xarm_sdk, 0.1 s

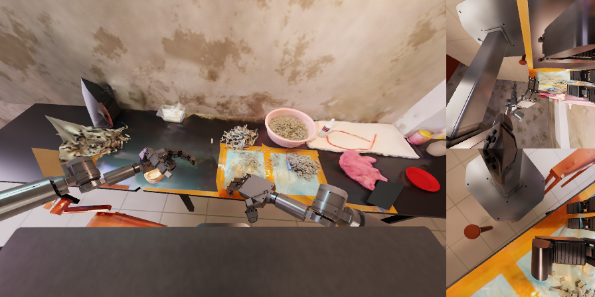R 268 -100 50, -30 0 -95, -92 -28 29, 124, tips -60 -28 152, -102 -169 146, -79 -191 142, -6 -90 64. L 382 188 141, -63 -78 -6, 59 -42 -68, 128, tips -61 47 147, -94 191 127, -73 217 120, -11 105 33. Base. Camera 60 0 704, 61 0 -79, 0 -100 0
right.set_servo_cartesian([267.6, -100.1, 50.1, 163.2, 5.0, -74.8])
right.set_gripper_position(850)
right.move_thumb(-60.2, -28.2, 151.8)
right.move_index(-102.1, -168.6, 146.2)
right.move_middle(-79.3, -191.1, 141.8)
right.move_ring(-5.6, -89.9, 63.7)
left.set_servo_cartesian([382.4, 188.1, 140.7, -95.0, 46.7, 137.5])
left.set_gripper_position(844)
left.move_thumb(-60.9, 47.0, 146.5)
left.move_index(-93.9, 190.6, 126.6)
left.move_middle(-72.7, 217.3, 120.0)
left.move_ring(-11.0, 104.7, 32.5)
base.move(0.0, 0.0, 0.0)

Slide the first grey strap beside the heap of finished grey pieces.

right.set_servo_cartesian([266.6, -101.3, 48.8, 163.2, 5.0, -74.8])
right.move_thumb(-60.4, -28.4, 151.8)
right.move_index(-102.2, -168.7, 146.2)
right.move_middle(-79.7, -191.7, 141.6)
right.move_ring(-5.6, -89.9, 63.8)
left.set_servo_cartesian([382.4, 188.2, 140.8, -95.0, 46.7, 137.5])
left.set_gripper_position(843)
left.move_thumb(-61.6, 47.0, 146.7)
left.move_index(-94.2, 191.0, 126.4)
left.move_middle(-73.0, 217.8, 119.7)
left.move_ring(-11.0, 104.7, 32.3)
